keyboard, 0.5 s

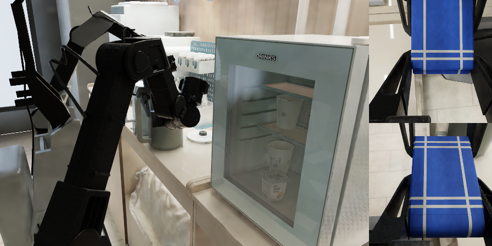R -66 286 836, -38 36 85, 92 2 40, 52. L -81 275 872, 24 76 -60, -92 -3 -40, 51. Camera 494, 0 33 94, 100 -1 0

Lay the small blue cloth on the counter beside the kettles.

R> a2 f2 z20 L> x40
